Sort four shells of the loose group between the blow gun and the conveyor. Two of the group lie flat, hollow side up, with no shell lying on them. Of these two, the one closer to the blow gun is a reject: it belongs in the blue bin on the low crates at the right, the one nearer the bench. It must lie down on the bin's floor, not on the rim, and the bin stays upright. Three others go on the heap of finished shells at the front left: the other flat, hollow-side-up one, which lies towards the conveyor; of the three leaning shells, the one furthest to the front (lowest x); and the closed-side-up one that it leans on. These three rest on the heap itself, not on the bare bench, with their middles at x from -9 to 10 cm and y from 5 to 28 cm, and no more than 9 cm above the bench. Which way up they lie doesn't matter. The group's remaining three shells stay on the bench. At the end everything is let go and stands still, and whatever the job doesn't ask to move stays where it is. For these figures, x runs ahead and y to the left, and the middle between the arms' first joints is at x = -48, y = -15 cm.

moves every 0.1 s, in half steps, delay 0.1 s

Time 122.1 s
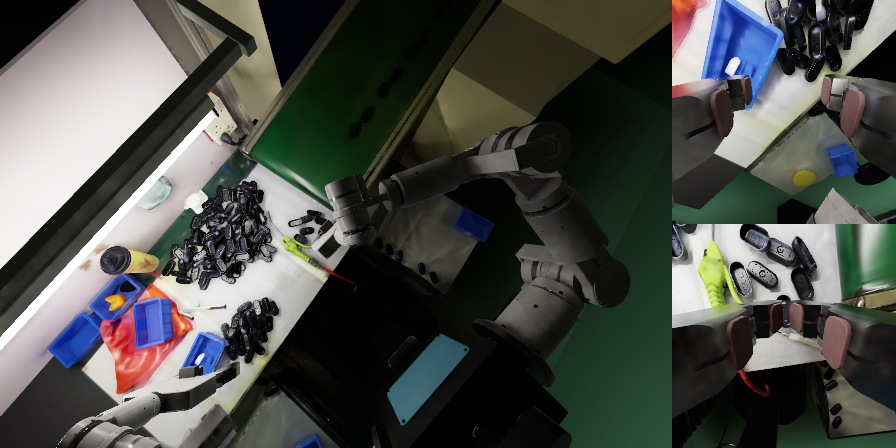C578 R496743292481597517572502569024e588629314 L416731182506600494599495510102e418688144

hold
hold
hold
R500500500500500500505
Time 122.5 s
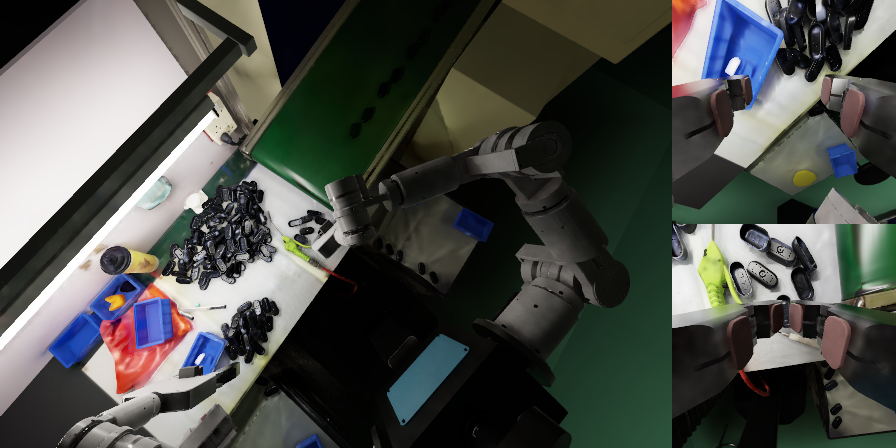C578 R496743293481597517572502569025e588629314 L416731182506600494599495510102e418688144

hold
hold
hold
hold
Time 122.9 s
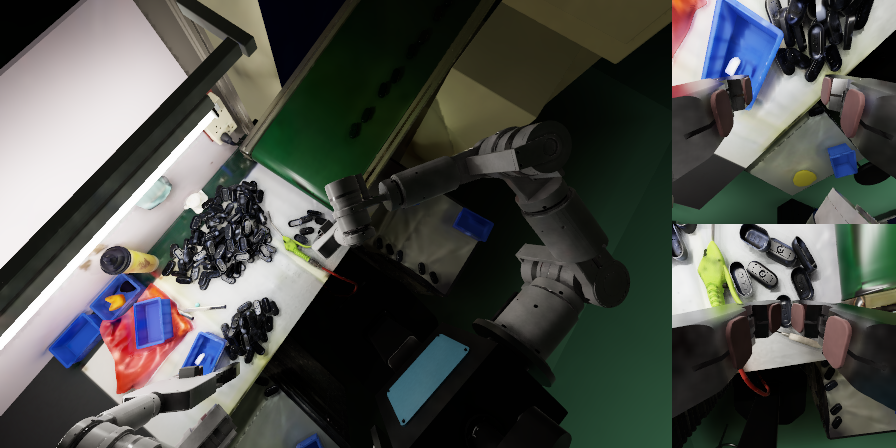C578 R496743293481597517572502569029e588629314 L416731182506600494599495510102e418688144

hold
hold
hold
hold
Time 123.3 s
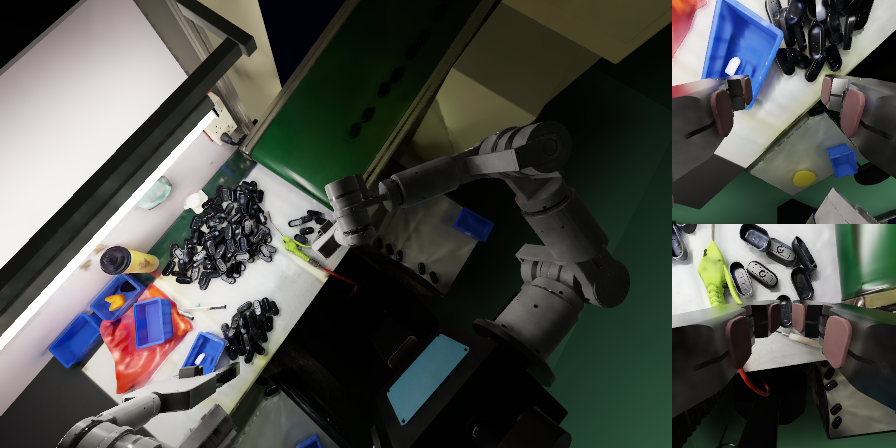C578 R496743293481597517572502569027e588629314 L416731182506600494599495510102e418688144

hold
hold
hold
hold
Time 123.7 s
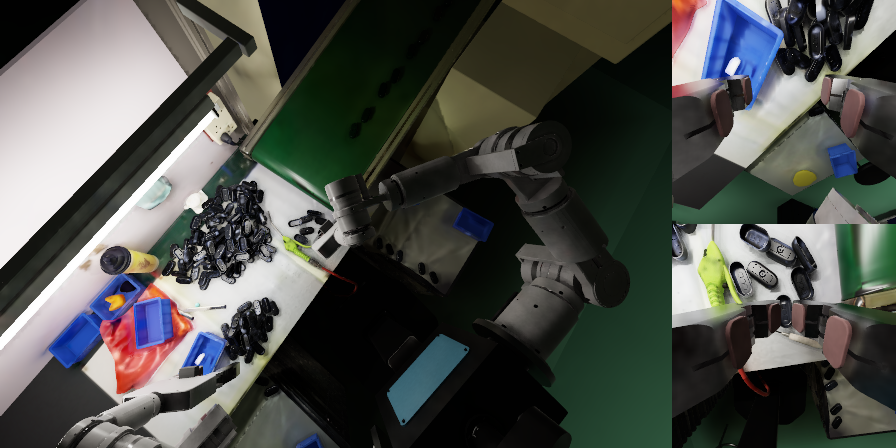C578 R496743293481597517572502569027e588629314 L416731182506600494599495510102e418688144

hold
R498500500500500500540
R496500498500500500540
R496502498500498500540
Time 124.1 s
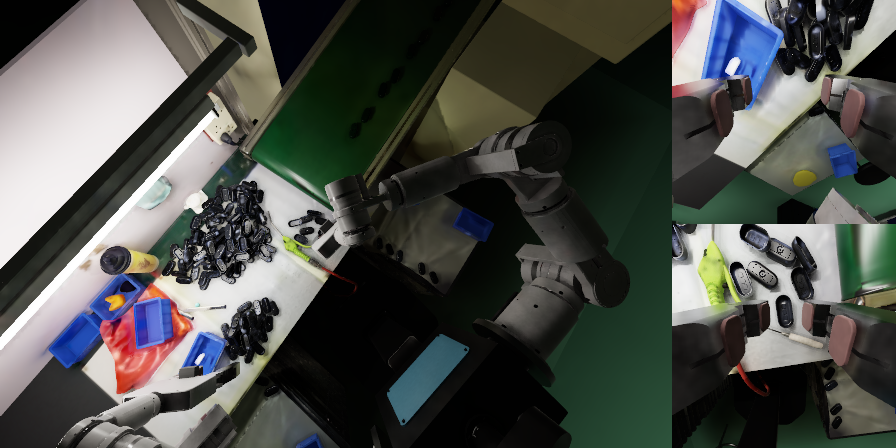C578 R496743293480597517572502569065e588629314 L416731182506600494599495510102e418688144

R496502498500498500537
R496502498500500500518
R496502498
R496502496
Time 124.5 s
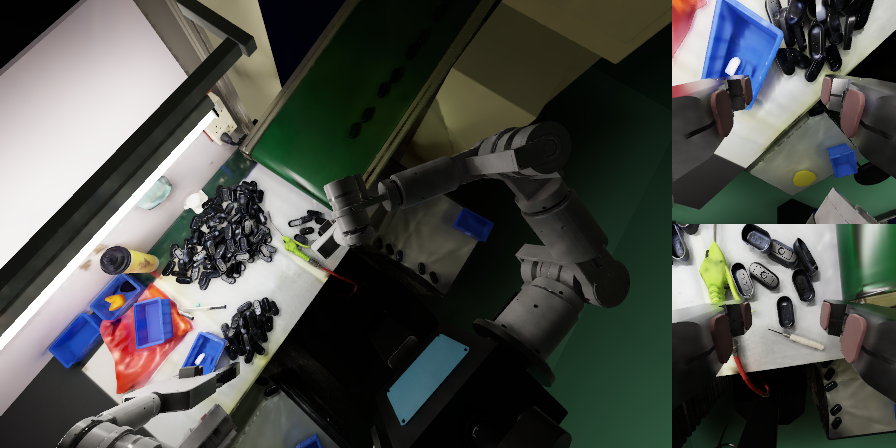C578 R495742292480596518572502570101e587629314 L416731182506600494599495510102e418688144

R496502498
R494502498
R496502496
hold
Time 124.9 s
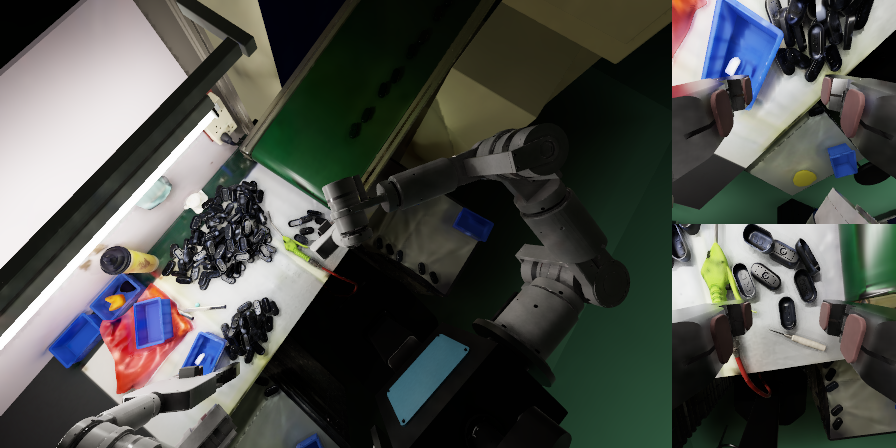C578 R495743292480596518572502570101e586629313 L416731182506600494599495510102e418688144

hold
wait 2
R500510502494500494460
R502520502491500488460
R502522500491502488496
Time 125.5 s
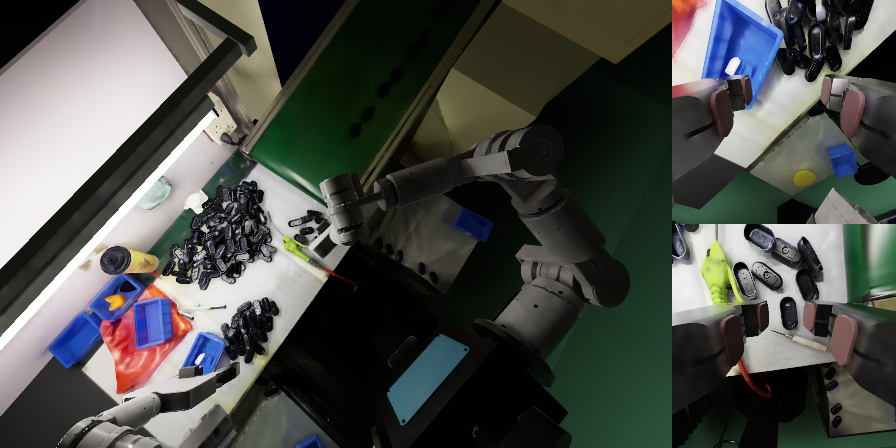C578 R494745292484598514572501570061e585631313 L416731182506600494599495510102e418688144

R502516498492502492495
R502514500492500494500
R502516500492500492500
R502514500492502492505
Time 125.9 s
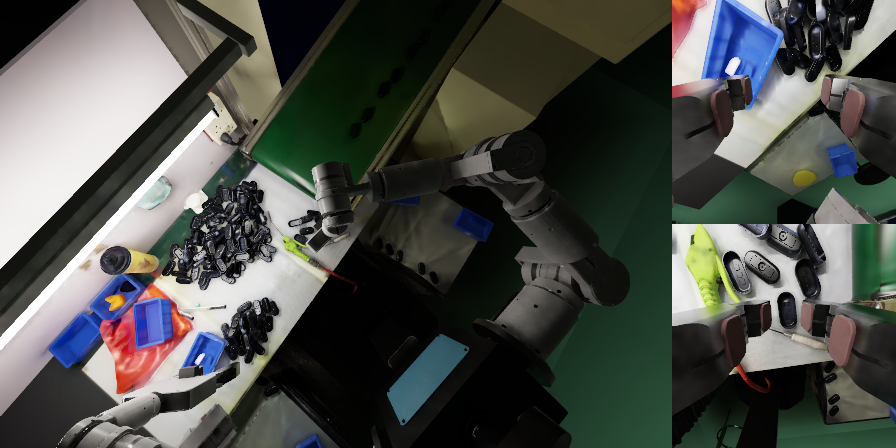C578 R495748293491599509572501569054e581636312 L416731182506600494599495510102e418688144

R500514498494500494500
R500512500494500494500
R500510498494500494500
R500510500
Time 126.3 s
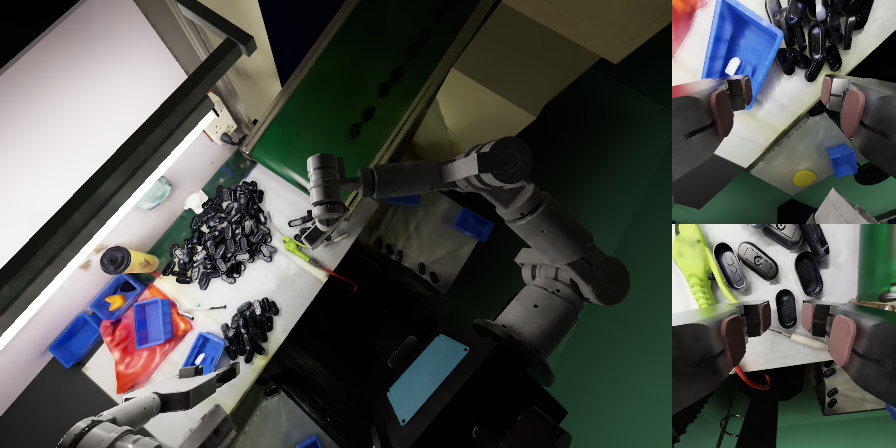C578 R495751293496600504572500569055e579639310 L416731182506600494599495510102e418688144

R500510498
R500508500
R500506500
R500506500
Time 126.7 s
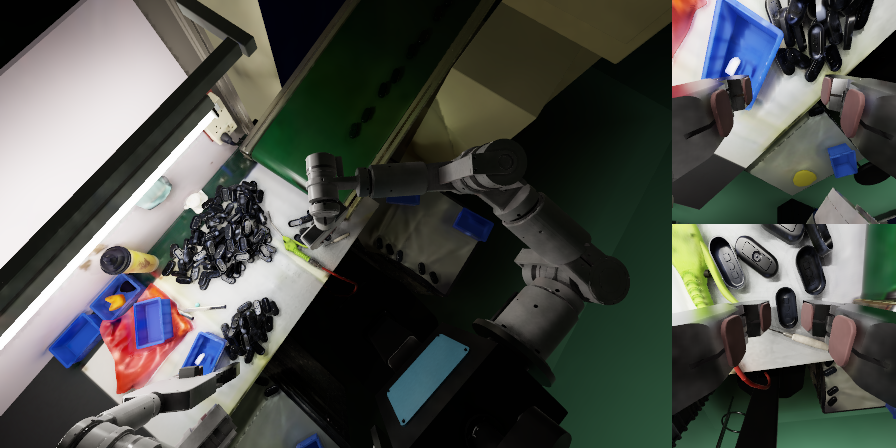C578 R495752292496600504572500569055e578641309 L416731182506600494599495510102e418688144

R500506498
R500506500
R500506500
R500506500
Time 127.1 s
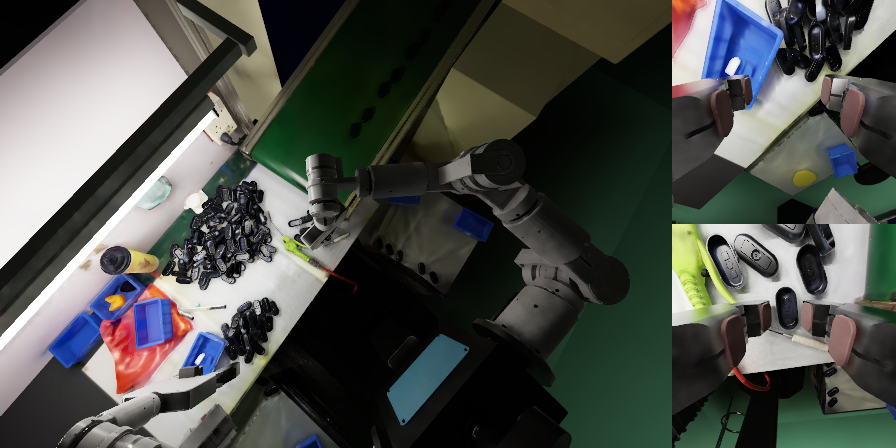C578 R495753292496600504572500569055e578641310 L416731182506600494599495510102e418688144

hold
hold
R500504500e500514504
R500506500e500514504
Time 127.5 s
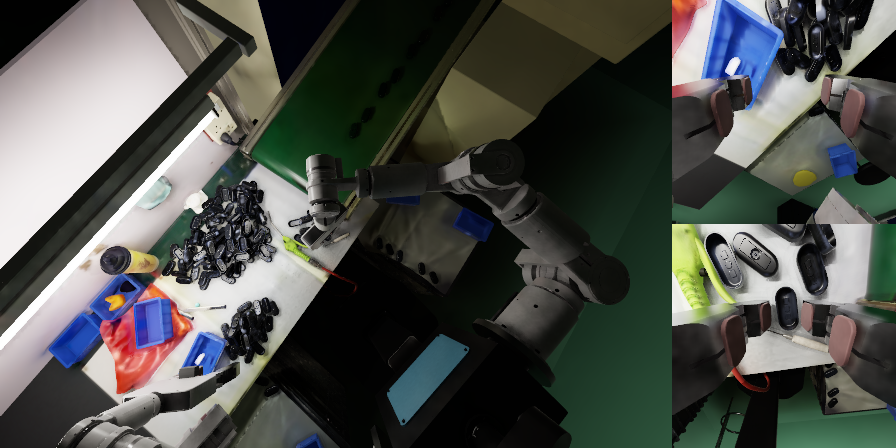C578 R494754292496600504572500570055e578642310 L416731182506600494599495510102e418688144

R500504496
R500504500
R500504500
R502506498
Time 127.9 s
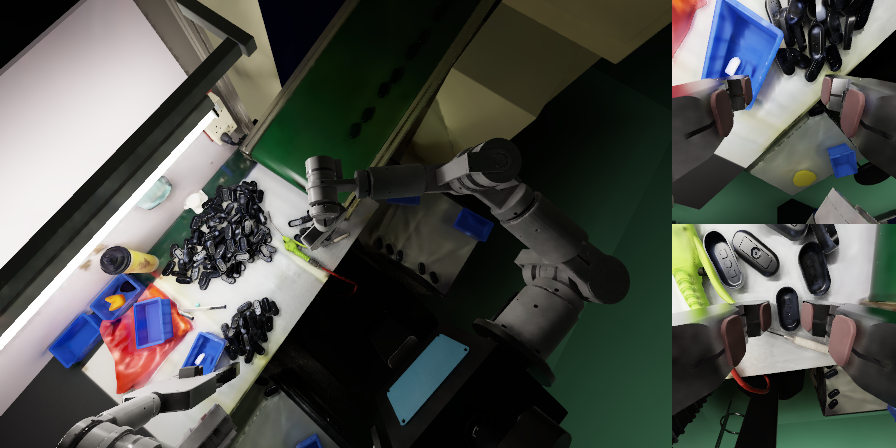C578 R495755292496600504572500570055e578643310 L416731182506600494599495510102e418688144

hold
hold
hold
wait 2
R500500502500500500474
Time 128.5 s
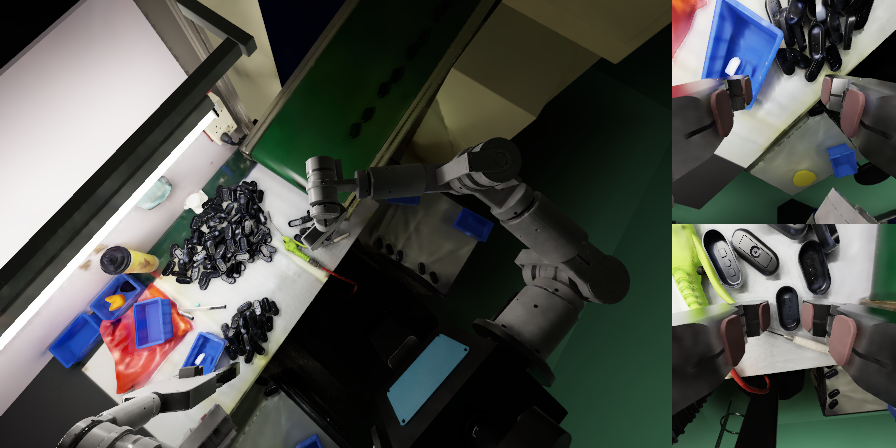C578 R495755292496600504572500570052e578643310 L416731182506600494599495510102e418688144

R500502502500500500474
R500500500
R500500500
R500500502500502500505
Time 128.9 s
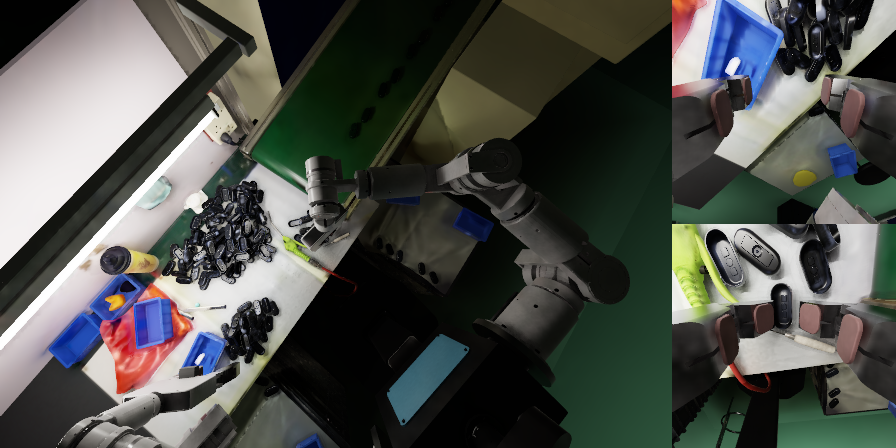C578 R495754292496600503572500569029e578643310 L416731182506600494599495510102e418688144

hold
R500500498500500500505
hold
hold
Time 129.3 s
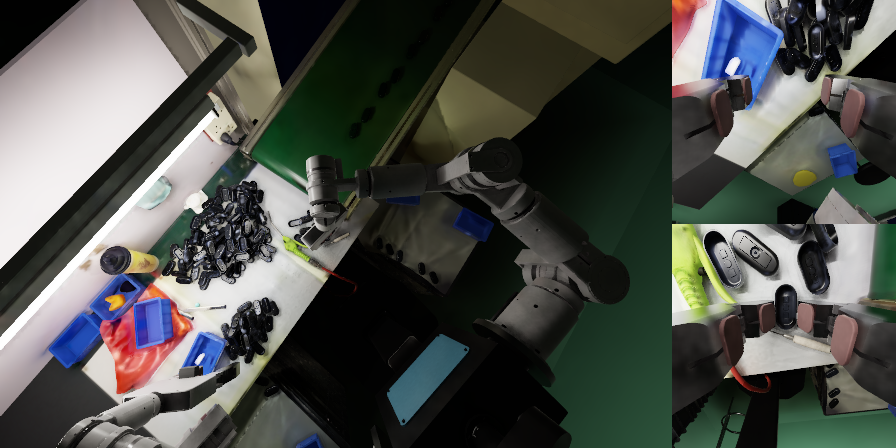C578 R495754292496600504572500569026e578643310 L416731182506600494599495510102e418688144

hold
R500488500
R500476500
R500472500
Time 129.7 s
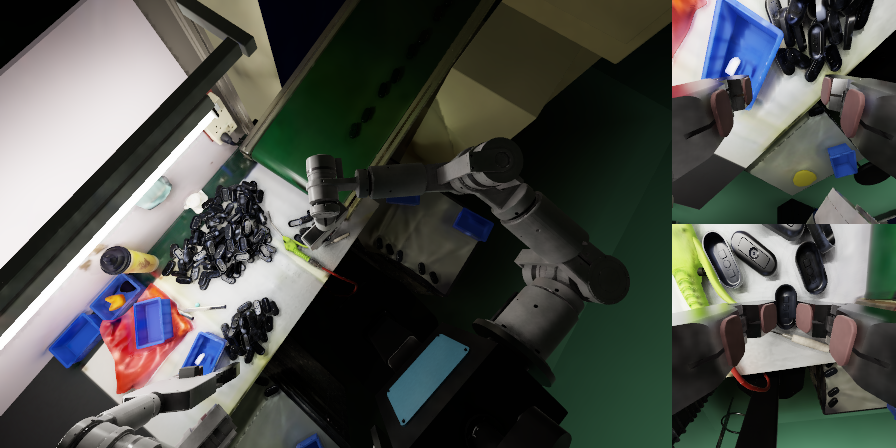C578 R495752292496600504573500569027e578642310 L416731182506600494599495510102e418688144

R500472498
R498472498
R498470500
R498472500
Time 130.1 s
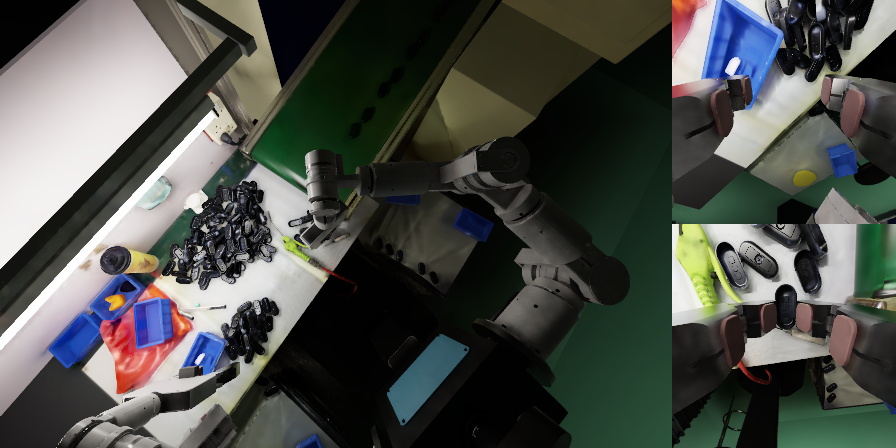C578 R495747292496600504573500569027e578639309 L416731182506600494599495510102e418688144

R500484498
R500496500
hold
hold
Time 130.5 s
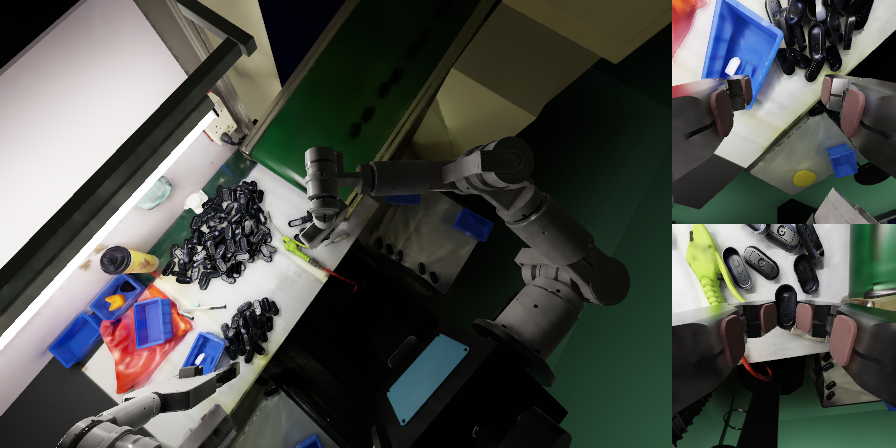C578 R495744292496600504573500569027e577639307 L416731182506600494599495510102e418688144

R473500471502484506500e492504492
R405494391507448524500e477514477
R338466288510412547500e464526460
R320418207507396562500e460532454
R401438311502440538500e479518475
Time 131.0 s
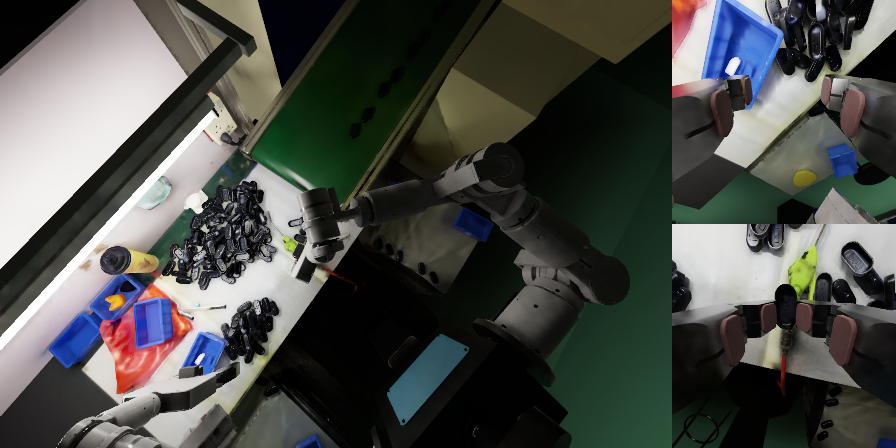C578 R466736254464593500523509597027e573641302 L416731182506600494599495510102e418688144

R434426341502454534500e483514477
R433416343502454538500e485514479
R475452403499476520500e491508488
R497492486
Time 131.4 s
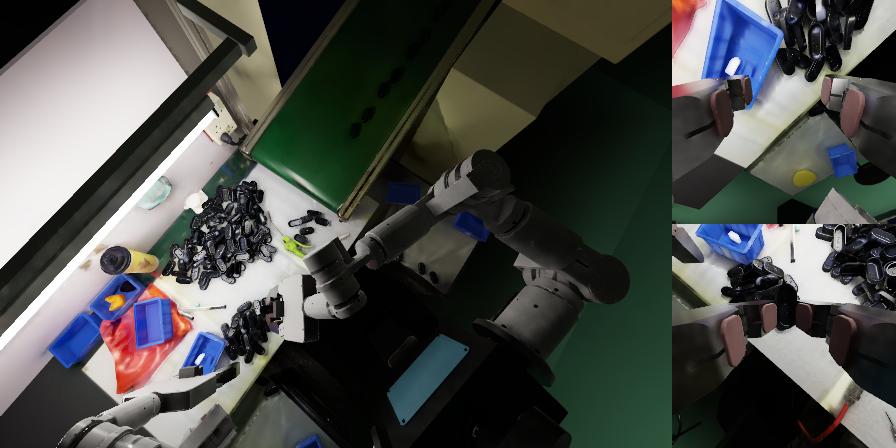C578 R455723226447584488493510599027e569645298 L416731182506600494599495510102e418688144

hold
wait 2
R487512487500494502500e494516496
R454542448502478510500e483554487
R431572403503462520500e473596475
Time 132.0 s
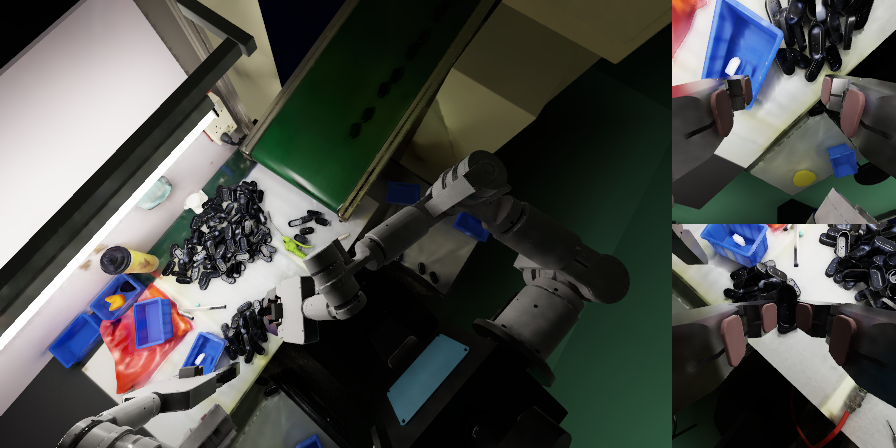C578 R450726222445582485486508599027e567651296 L416731182506600494599495510102e418688144

R428584374505458526500e474616467
R444574375503462526500e482608461
R470546410501474516500e491572474
R492518464500490506500e497528486
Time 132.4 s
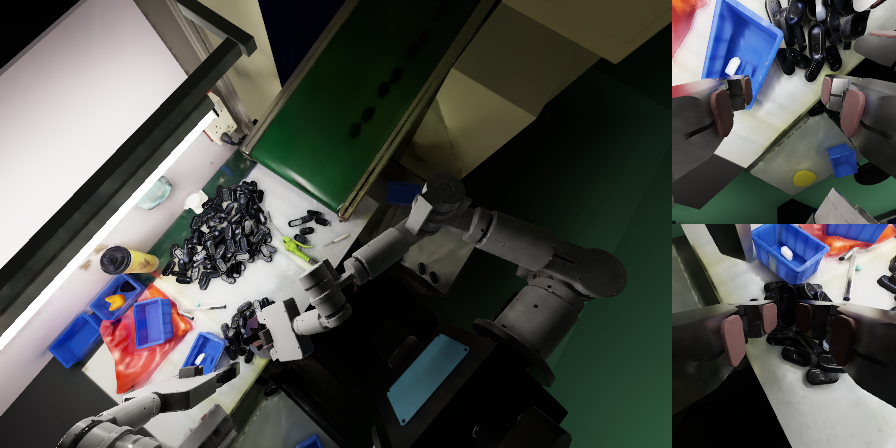C578 R439741199438573471459501591027e564668291 L416731182506600494599495510102e418688144

R500506492
hold
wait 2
R500512500e500516496
R500538500e502548492
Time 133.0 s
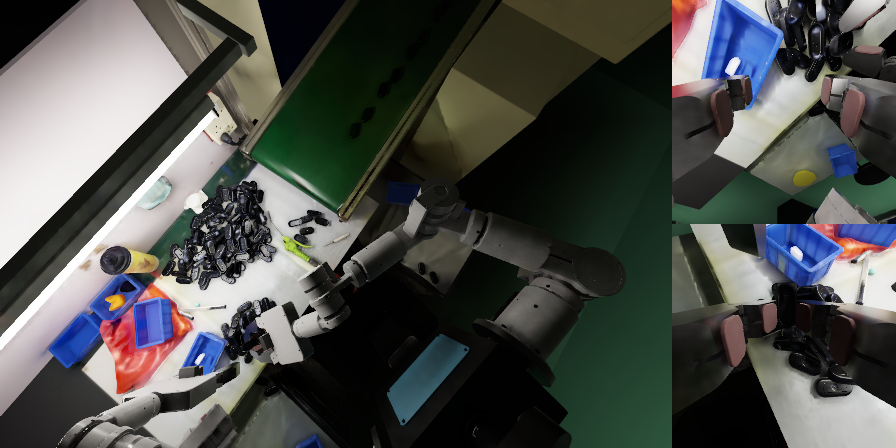C578 R438742199437572471459500591027e563673290 L416731182506600494599495510102e418688144

R500544498e504556490
R502524496e502530494
R502506496
hold
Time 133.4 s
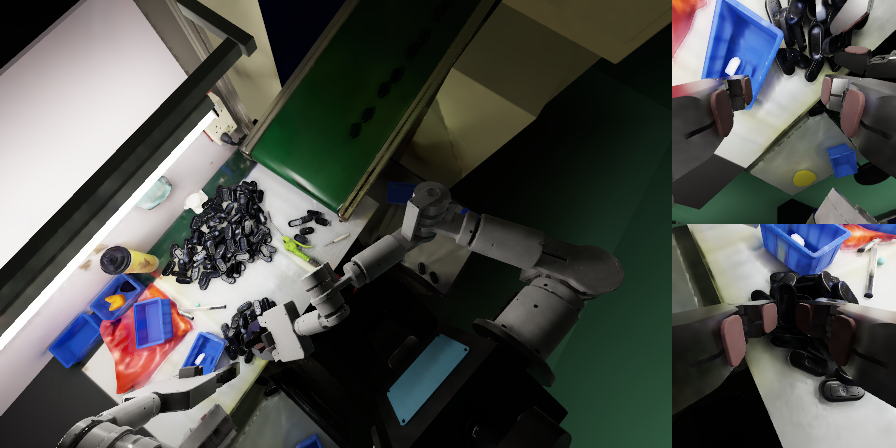C578 R438748198437572471458501591027e564679289 L416731182506600494599495510102e418688144

hold
hold
hold
R500500500500500500523
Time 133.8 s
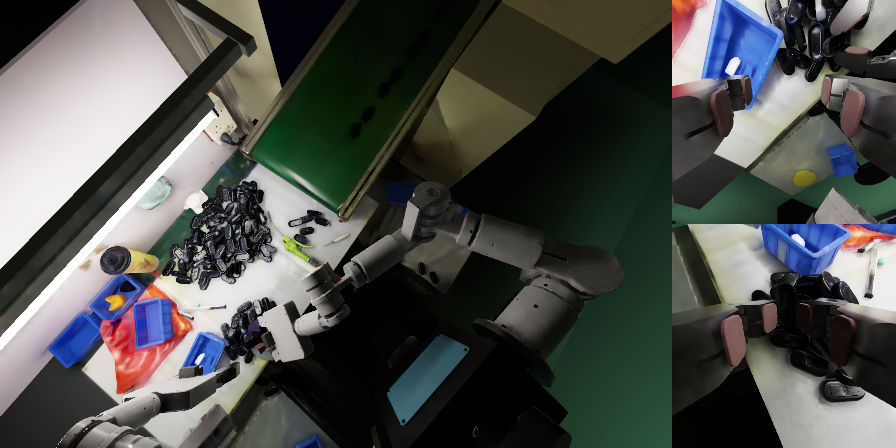C578 R438748198437572471458501591027e564679289 L416731182506600494599495510102e418688144

R500500500500500500523
R502488502500500500507
R504476502
R504470502
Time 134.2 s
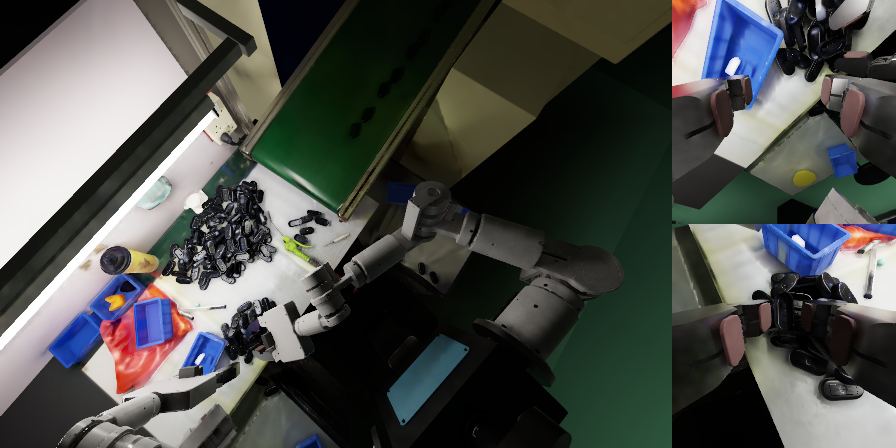C578 R439746198437572471458501591047e564678289 L416731182506600494599495510102e418688144

R504472504
R506470504
R506470502
R504474502
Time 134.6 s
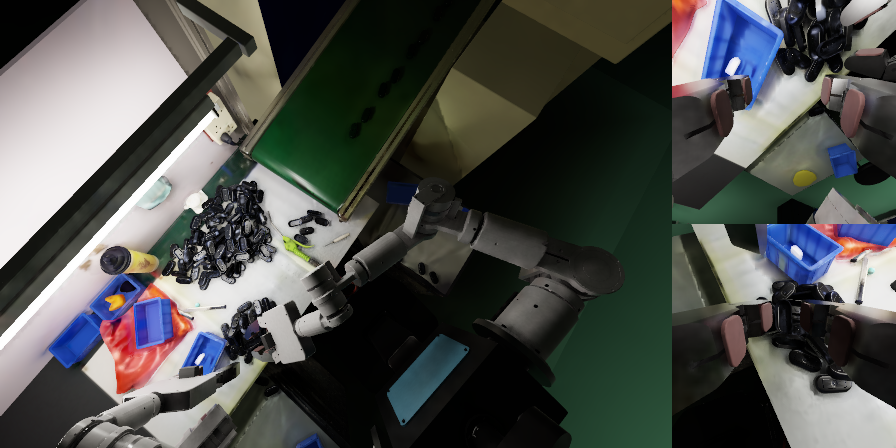C578 R440740199437572471458501591046e564675290 L416731182506600494599495510102e418688144

R502486502
hold
hold
hold
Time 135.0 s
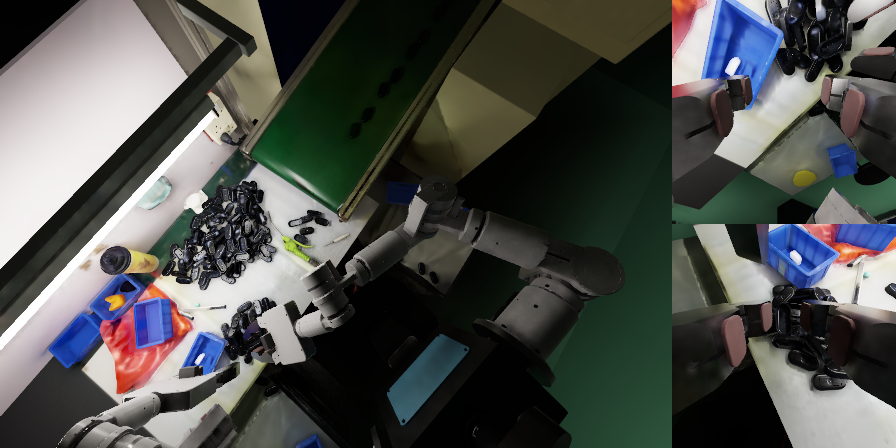C578 R440738199437572471458501591046e564674291 L416731182506600494599495510102e418688144

hold
hold
hold
hold
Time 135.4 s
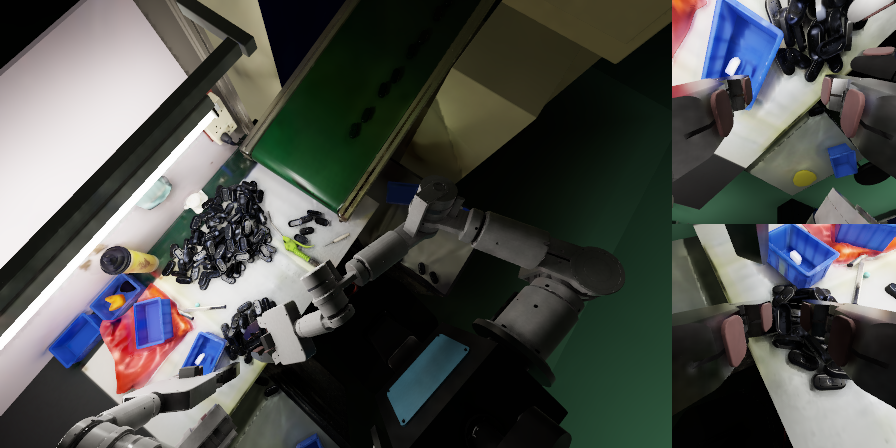C578 R440738199437572471458501591046e564674291 L416731182506600494599495510102e418688144

hold
hold
hold
hold
